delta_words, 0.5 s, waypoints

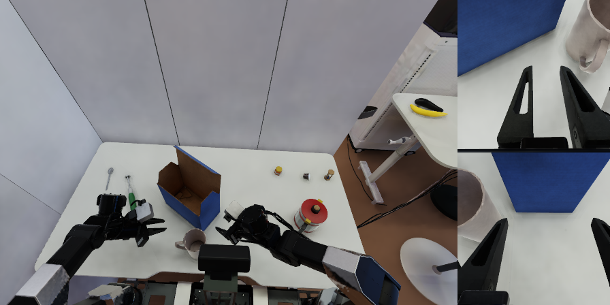R 9 707 269, -65 57 50, 61 0 79, 76. L -206 721 253, 72 63 30, 41 -3 -91, 27. Camera 853, 2 78 62, 100 -3 0

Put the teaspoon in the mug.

R right 0 tipaway 0 close 1 L left 59 down 17 away 32 tipnear 3 ccw 14 tipleft 1 close 1
